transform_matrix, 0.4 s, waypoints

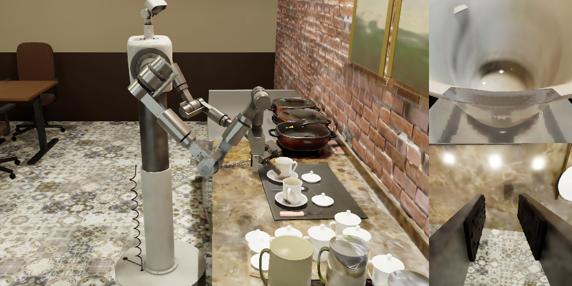R 398 -462 240, 1 12 -99, -11 -99 -12, 28. L 644 -119 60, 53 -67 -51, -79 -62 -1, 82. Base. Head -25 49. Camera -19 -2005 922, 15 93 -34, 99 -16 0
right matrix: 0.994 -0.106 0.009 0.398 -0.106 -0.987 0.122 -0.462 -0.004 -0.122 -0.992 0.240; gripper: 0.028
left matrix: 0.312 -0.786 0.533 0.644 -0.409 -0.618 -0.671 -0.119 0.857 -0.009 -0.515 0.060; gripper: 0.082
base: 0.000 0.000 0.000
head: -0.437 0.848

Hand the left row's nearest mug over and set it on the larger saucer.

right matrix: 0.994 -0.106 0.010 0.398 -0.106 -0.987 0.121 -0.462 -0.003 -0.121 -0.993 0.240; gripper: 0.027
left matrix: 0.321 -0.787 0.527 0.641 -0.415 -0.617 -0.668 -0.118 0.851 -0.004 -0.525 0.056; gripper: 0.094
